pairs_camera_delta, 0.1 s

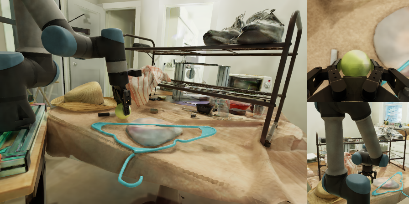R -124 31 655, 7 95 32, 54 23 -81, 62. Camera 232, 8 -97 -23

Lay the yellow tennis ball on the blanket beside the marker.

position x=+1 y=+2 z=+1 rotation rx=+0.0 ry=+0.0 rz=+0.2 grip=-40
